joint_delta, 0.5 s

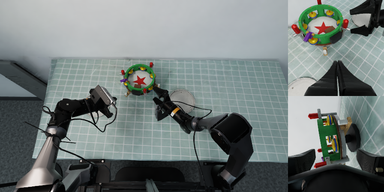R joints 36 118 -37 -6 -65 -83, 364 -2 94, 73 65 -21, -23 -6 -97, 85. L joints 6 72 -43 -56 51 89, 293 191 191, 46 -57 -68, -78 -63 0, 0. Camera 36 50 851, 39 1 -92, 2 -100 0

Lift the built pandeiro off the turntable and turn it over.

R492534427463521452501
